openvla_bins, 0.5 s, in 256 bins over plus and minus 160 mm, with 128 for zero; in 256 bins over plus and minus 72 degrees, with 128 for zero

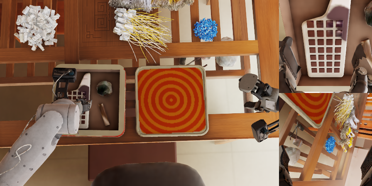R 304 -1 1106, -82 -22 54, -33 -58 -74, 118. L -207 30 1191, 0 -15 99, 100 1 0, 88. Camera 1223, 0 -20 -98

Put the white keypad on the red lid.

128 128 128 128 128 128 250 129 132 150 128 128 128 182
